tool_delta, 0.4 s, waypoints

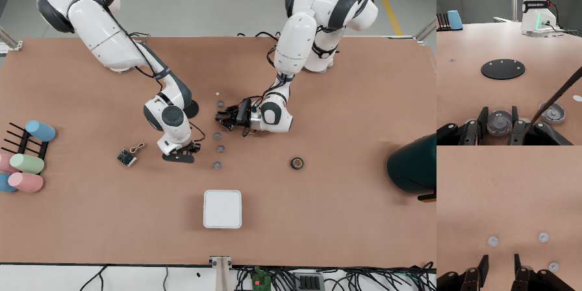R -156 1005 326, -3 100 -2, -100 -2 9, 38. L -7 1047 529, -89 35 30, 32 0 95, 35. Camera 1061, -1 94 33, 100 1 0

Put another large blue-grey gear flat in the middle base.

R513485544502497496501 L500500500500500500465
